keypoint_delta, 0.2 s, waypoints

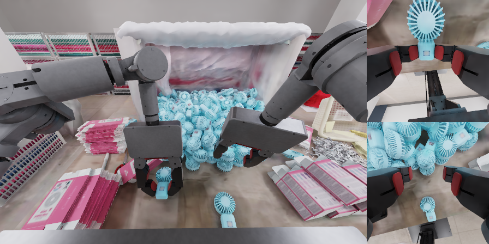R 210 437 350, 2 94 35, 95 9 -29, 106. L -78 506 242, 6 96 -26, 100 -8 -6, 23. Base. Head 0 35. Camera 556, 0 58 82, 100 0 0

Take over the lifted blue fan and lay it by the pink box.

R500500500 L500508497491501500509500500 E500499
